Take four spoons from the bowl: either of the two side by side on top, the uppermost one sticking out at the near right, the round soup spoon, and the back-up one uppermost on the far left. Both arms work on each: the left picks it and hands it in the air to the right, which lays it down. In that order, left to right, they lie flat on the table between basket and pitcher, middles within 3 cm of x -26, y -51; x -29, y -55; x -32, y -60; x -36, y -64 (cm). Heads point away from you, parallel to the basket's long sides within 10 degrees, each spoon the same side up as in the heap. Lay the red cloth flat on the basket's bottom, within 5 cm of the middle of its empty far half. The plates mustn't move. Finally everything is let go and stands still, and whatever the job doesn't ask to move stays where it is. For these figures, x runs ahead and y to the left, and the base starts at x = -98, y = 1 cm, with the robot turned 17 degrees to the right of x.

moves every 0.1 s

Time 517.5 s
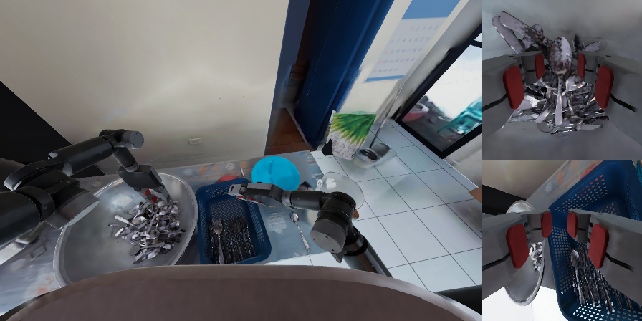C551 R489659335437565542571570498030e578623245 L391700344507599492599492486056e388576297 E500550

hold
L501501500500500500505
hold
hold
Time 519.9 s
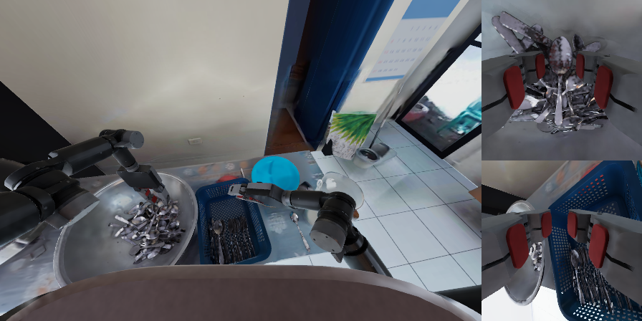C551 R489659335437565542571570498031e578623246 L391700344507599491599492486055e388576297 E500550

hold
L500501500500500500506
hold
hold
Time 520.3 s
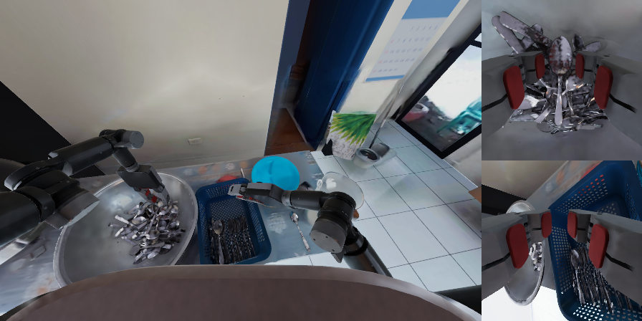C551 R489659335437565542571570498028e578623246 L391700344507599491599492486057e388576297 E500550

L500501500500500500506
hold
R501500500500500500505
L500500501500500500506
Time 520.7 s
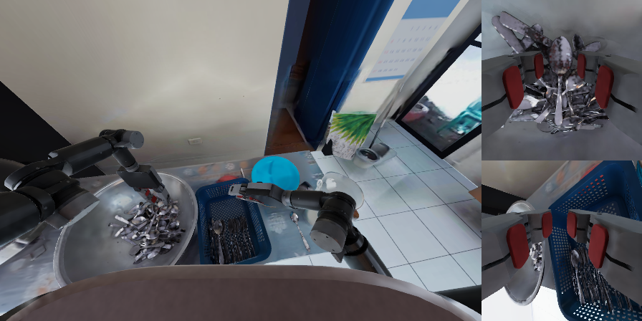C551 R489659335437565542571570498026e578623246 L391700344507599491599492486057e388576297 E500550

hold
R500501500500500500505
hold
hold
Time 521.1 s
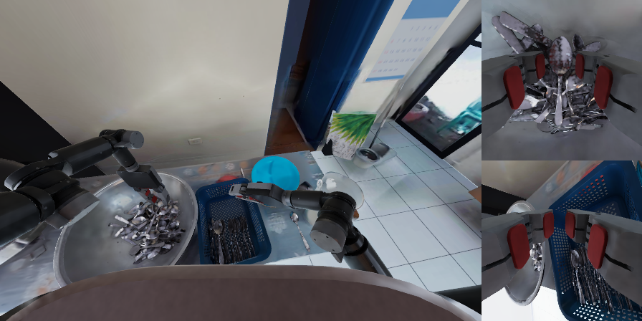C551 R489659335437565542571570498026e578623246 L391700344507599491599492486057e388576297 E500550

hold
hold
hold
L500501500500500500505
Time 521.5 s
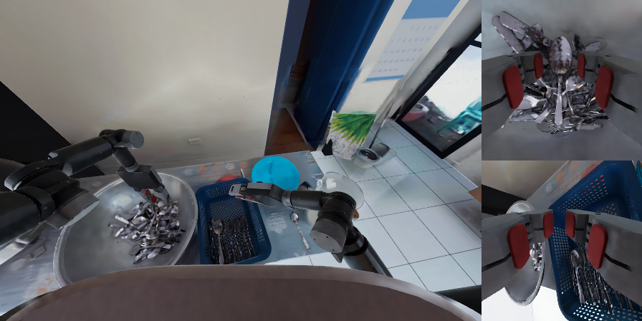C551 R489659335437565542571570498028e578623246 L391700344507599491599492486059e388576297 E500550

L500501501
L501502501
L501503501500500500505
L501503502
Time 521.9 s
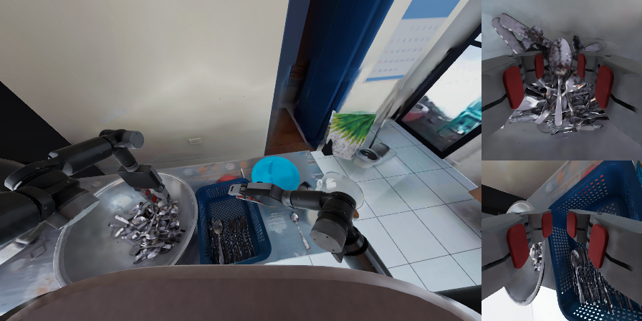C551 R489659335437565542571570498030e578623246 L391700344507599492599492486056e388576297 E500550

L501503502
L500503501499500500506
Re497509503 L500503501
R499501501500500501505 L501504503
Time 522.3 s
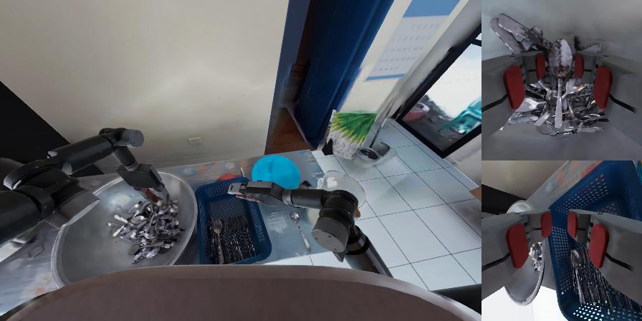C550 R495655338436565542571571498029e585621250 L398697347507599492599492487056e395574299 E500550

L501502502499501500506
Re495508505 L501502501e500506501
R499498500501500500506 L500504501
R500497500 L500503500500500499505
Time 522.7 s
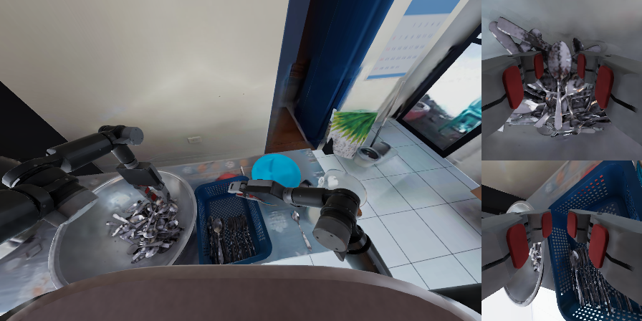C551 R489652334437565543571570498027e577620246 L392694345507599492599492485058e388572297 E500550

R500497499 L500504500
R501498500 L500504500
L500503500499500500507
L501503500
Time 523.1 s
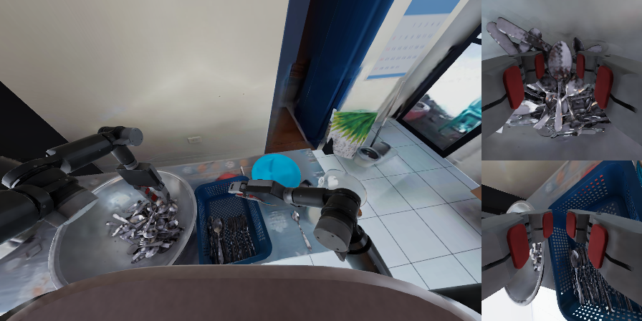C551 R489652334437565543571570498025e577620246 L392695345507599492599492485057e388572297 E500550

L500504500
R500500500500500500506 L500503500
Re502497498 L500505501
Re503492497 L501503501
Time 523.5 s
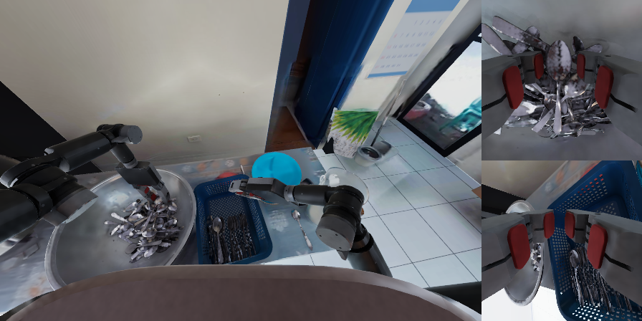C550 R491648338437565542571570498023e578618252 L394692349507599491599491485059e390570302 E500550

R499498500500500500505e501497500 L501504501e502500500
R500497500e502493498 L500503499e497501497
R501496500e502492498 L499503500
R500497500e502493497 L499503500
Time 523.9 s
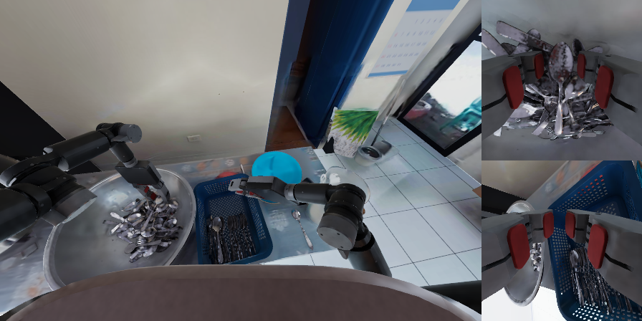C551 R490648336437565542571570498028e576619251 L392693346507599491599491486057e388571298 E500550

R500498500500500500505e503493496 L501504500e504496499
Re504492495 L502502500
Re504492495
R500500500500500500505e504491494 Le503494499
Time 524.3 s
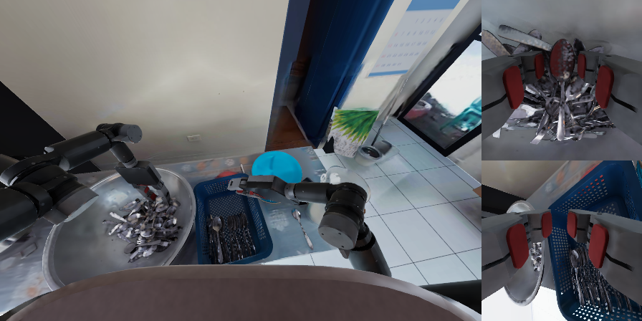C551 R489647336437565542571570498030e575619251 L393693346508599491599491486059e389571299 E500550

Re505491494 Le500496498
Re505491494
Re504491494
Re505491494 Le504492499
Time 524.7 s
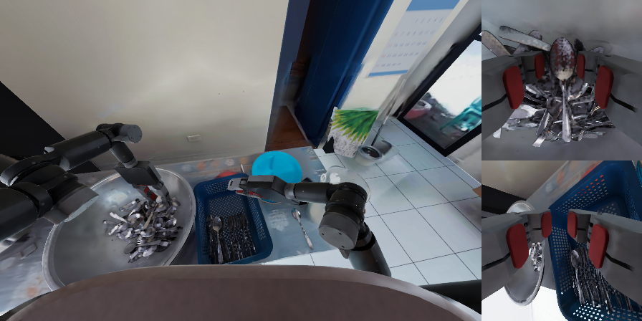C551 R489647336437565542571570498029e575619251 L393693346508599491599491486056e389571299 E500550

L500500500
L500500500500500500506
R500500500500500500506 L503500500
hold
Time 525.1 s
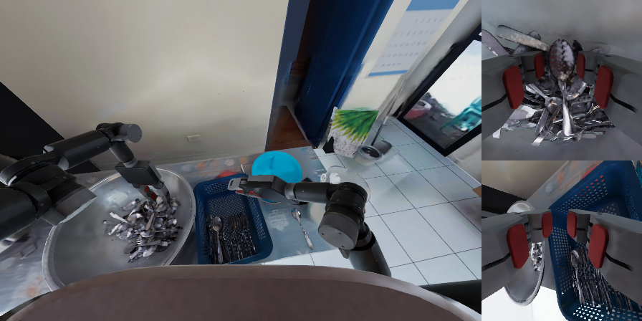C551 R489647336437565542571570498026e575619251 L393693346508599491599491486057e389570299 E500550

hold
hold
hold
hold
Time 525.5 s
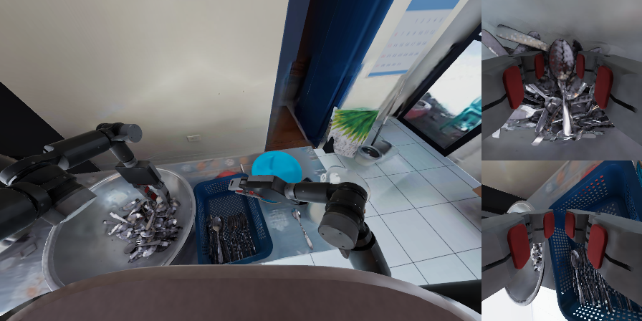C551 R489647336437565542571570498026e575619251 L393693346508599491599491486057e389570299 E500550

hold
hold
hold
hold
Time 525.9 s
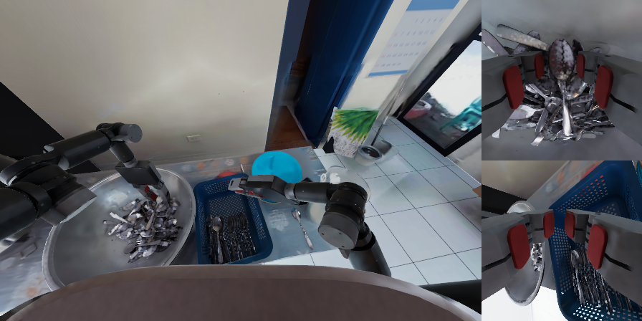C551 R489647336437565542571570498027e575619251 L393693346508599491599491486057e389570299 E500550

R500501500500500500506
hold
hold
hold
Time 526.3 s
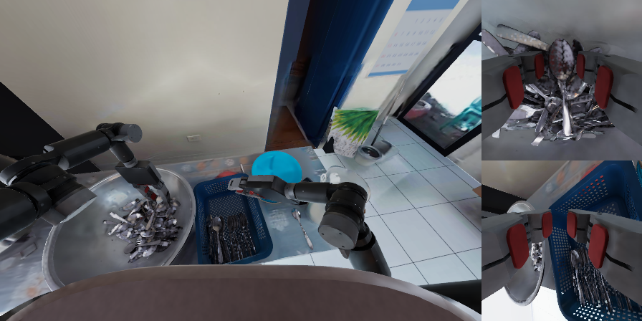C551 R489647336437565542571570498030e575619251 L393693346508599491599491486057e389570299 E500550

hold
hold
hold
R500500500500500500505
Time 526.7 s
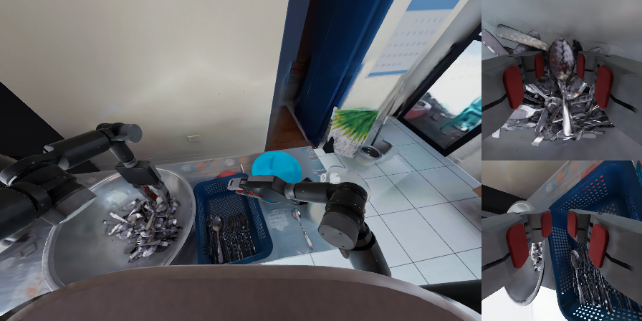C551 R489647336437565542571570498030e575619251 L393693346508599491599491486057e389570299 E500550

hold
hold
hold
hold
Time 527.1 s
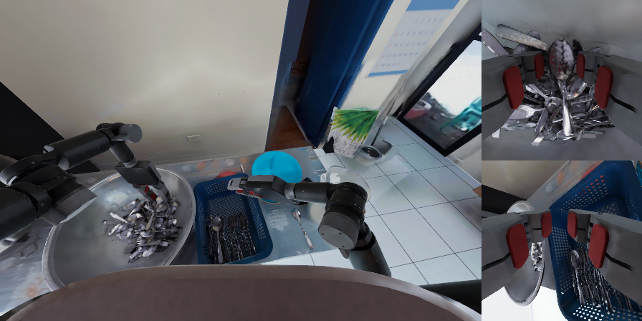C551 R489647336437565542571570498029e575619251 L393693346508599491599491486057e389570299 E500550

hold
hold
R500501500500500500505
hold
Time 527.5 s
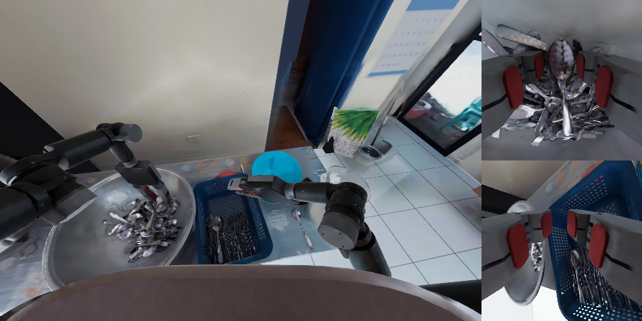C551 R489647336437565542571570498030e575619251 L393693346508599491599491486057e389570299 E500550

hold
hold
hold
hold
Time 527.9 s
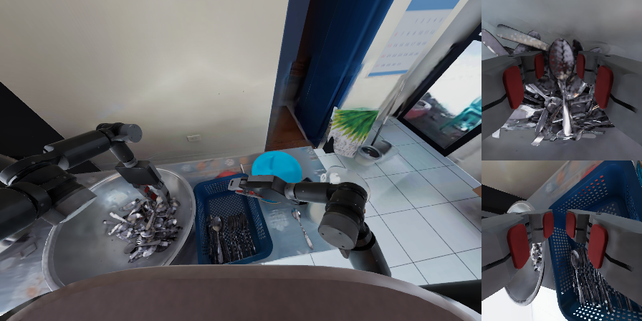C551 R489647336437565542571570498025e575619251 L393693346508599491599491486057e389570299 E500550

hold
R500500500500500500505
hold
hold
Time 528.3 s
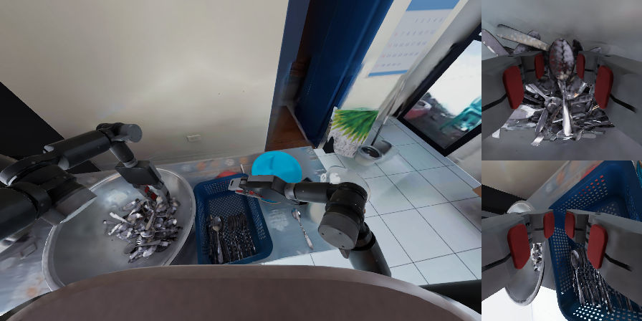C551 R489647336437565542571570498027e575619251 L393693346508599491599491486057e389570299 E500550

R500501500500500500505
hold
hold
hold
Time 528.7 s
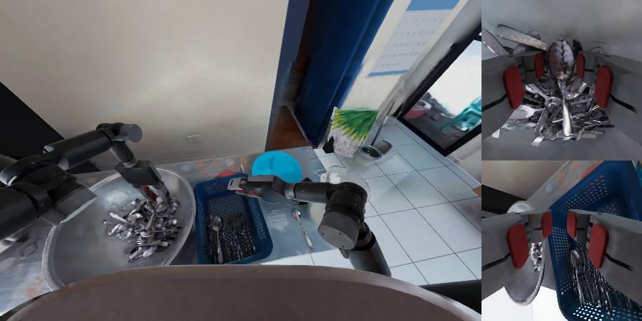C551 R489647336437565542571570498030e575619251 L393693346508599491599491486057e389570299 E500550

hold
hold
hold
R500500500500500500505
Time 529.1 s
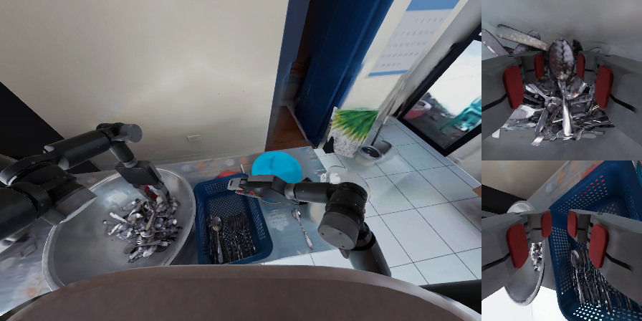C551 R489647336437565542571570498030e575619251 L393693346508599491599491486057e389570299 E500550

hold
hold
R500501500500500500505 L501501501
L502502501
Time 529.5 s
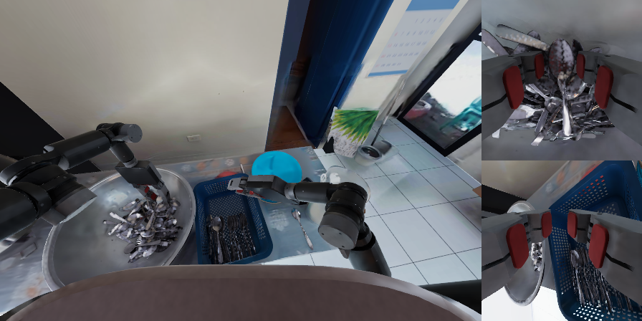C551 R489647336437565542571570498030e575619251 L393693346508599491599491486057e389570299 E500550

L502502500
L501502500
R500500500500500500505 L501502500
L501503500
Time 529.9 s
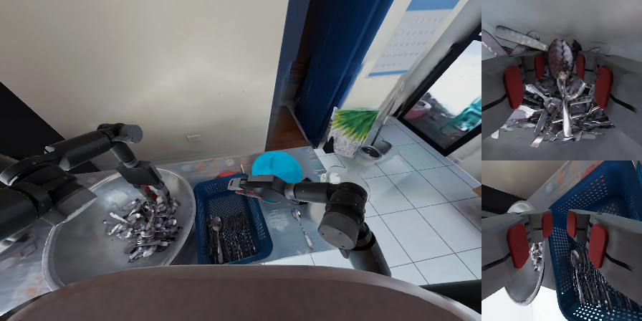C551 R489647336437565542571570498026e575619251 L393693346508599491599491486057e389571299 E500550

L500500500
R500500501500500500505 L500500500
R500501500
hold
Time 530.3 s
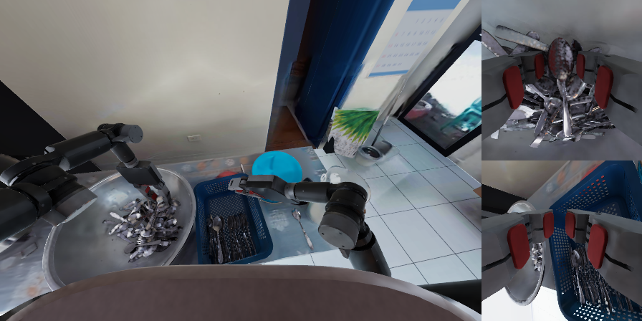C551 R489646336437565542571570498026e575619252 L393693346508599491599491486057e389571299 E500550

hold
hold
hold
hold
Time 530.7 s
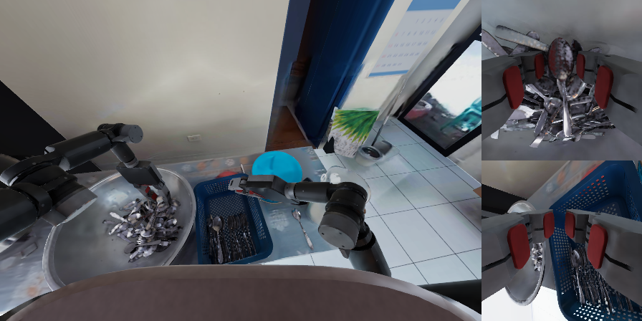C551 R489646336437565542571570498024e575619252 L393693346508599491599491486057e389571299 E500550

R500500500500500500505
hold
hold
hold
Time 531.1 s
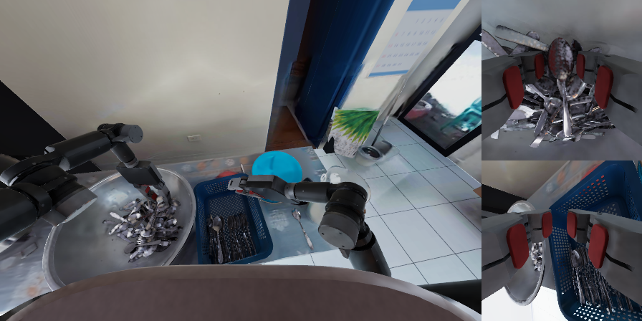C551 R489646336437565542571570498029e575619252 L393693346508599491599491486057e389571299 E500550

hold
hold
hold
R500501500500500500505
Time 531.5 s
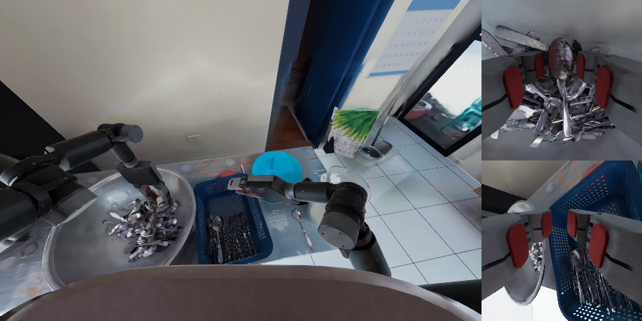C551 R489646336437565542571570498029e575619252 L393693346508599491599491486057e389571299 E500550

hold
hold
R500500500500500500505
hold
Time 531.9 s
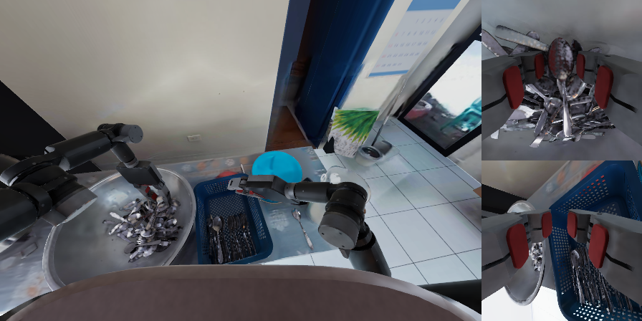C551 R489646336437565542571570498027e575619252 L393693346508599491599491486057e389571299 E500550

hold
hold
R500500500500500500505
R501501500
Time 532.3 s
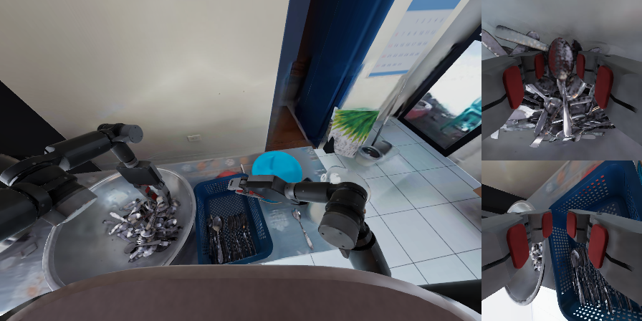C551 R489647336437565542571570498028e575619252 L393693346508599491599491486057e389571299 E500550

R500501500
R500500500500501500505
hold
hold
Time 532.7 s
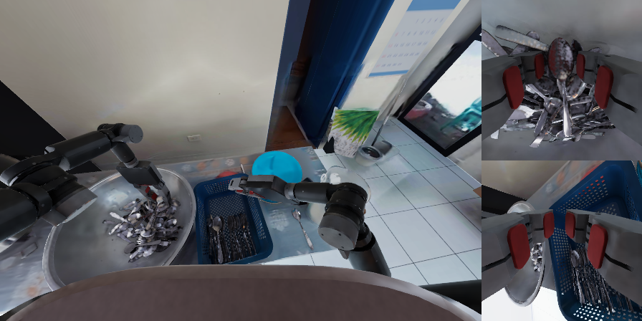C551 R489646336437565543571570498026e575619251 L393693346508599491599491486057e389571299 E500550

hold
hold
hold
hold
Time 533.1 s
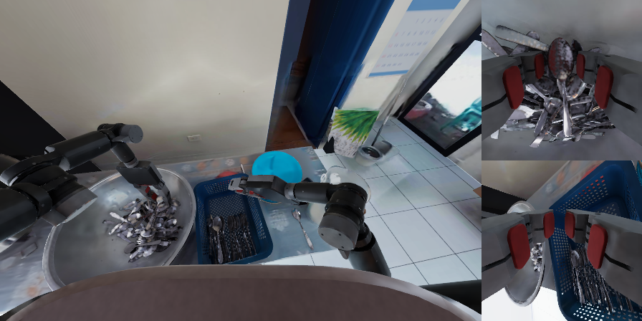C551 R489646336437565543571570498027e575619251 L393693346508599491599491486057e389571299 E500550

R500501500500500500506
hold
hold
hold
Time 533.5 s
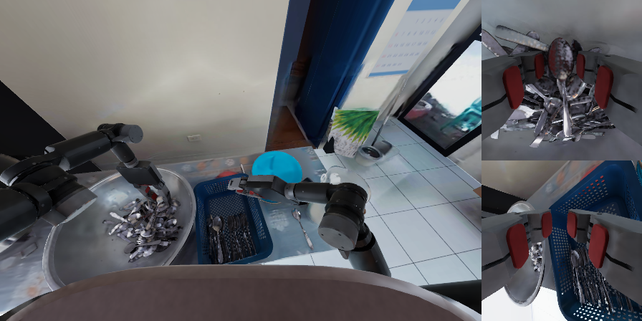C551 R489647336437565543571570498030e575619251 L393693346508599491599491486057e389571299 E500550

hold
hold
hold
R500500500500500500506
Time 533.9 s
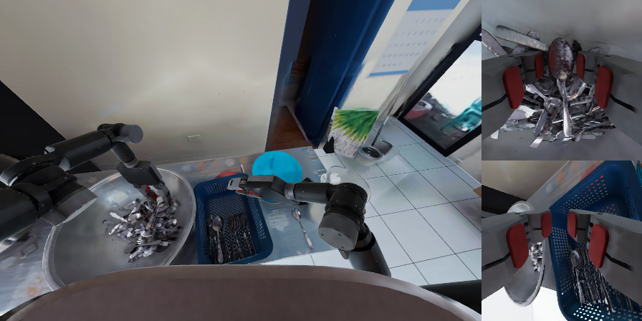C551 R489646336437565543571570498031e575619251 L393693346508599491599491486057e389571299 E500550

hold
hold
R500501500500500500506
L500501500500500500495
